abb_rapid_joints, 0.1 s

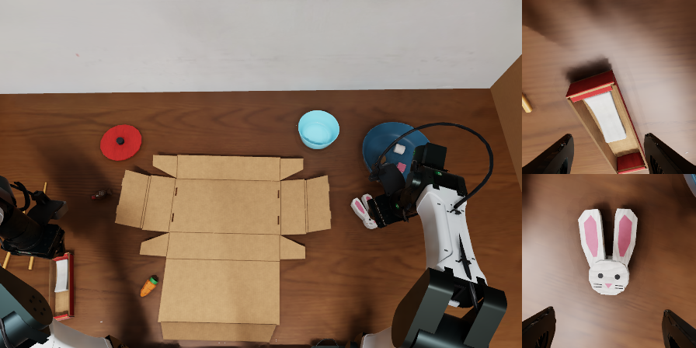R joints -18 100 75 -57 -6 -37, 331 -346 102, 16 5 -99, 32 -95 0, 66. L joints 35 109 82 -72 -3 43, 250 445 88, -15 -2 -99, -14 -99 4, 44. Camera 78 -32 896, 41 -2 -91, -2 -100 1
T_ROB_R: MoveAbsJ [-18.2,100.0,74.5,-56.8,-5.9,-36.9], vmax, fine, tool0;
T_ROB_R: g_MoveTo 66.4;
T_ROB_L: MoveAbsJ [34.7,108.6,82.1,-71.9,-3.0,42.7], vmax, fine, tool0;
T_ROB_L: g_MoveTo 44.4;

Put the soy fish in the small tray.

T_ROB_R: g_MoveTo 66.8;
T_ROB_L: MoveAbsJ [31.1,113.1,89.8,-72.7,3.5,59.5], vmax, fine, tool0;
T_ROB_L: g_MoveTo 51.7;
